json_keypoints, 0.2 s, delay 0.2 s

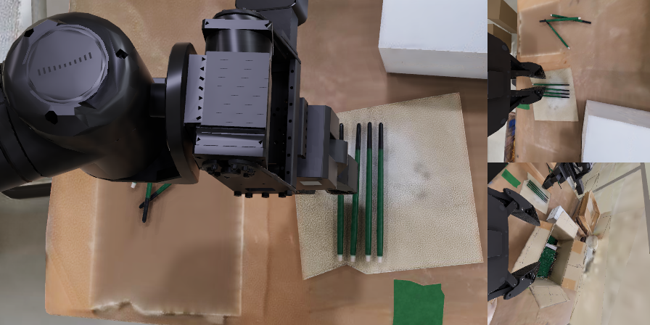R 372 -446 242, 74 30 -60, 38 -93 -1, 92. L 349 -80 50, -12 -3 -99, 0 -100 3, 18. Camera 297 -207 698, 11 30 -95, 3 -95 -30
{"right": {"points": [283.0, -482.8, 313.9, 350.8, -394.3, 242.4, 393.0, -498.4, 241.8]}, "left": {"points": [363.0, -76.0, 168.8, 348.8, -98.9, 50.3, 348.6, -61.0, 49.1]}}

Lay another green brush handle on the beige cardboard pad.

{"left": {"points": [371.7, 33.9, 160.0, 363.4, 12.1, 40.8, 366.0, 50.0, 39.7]}}
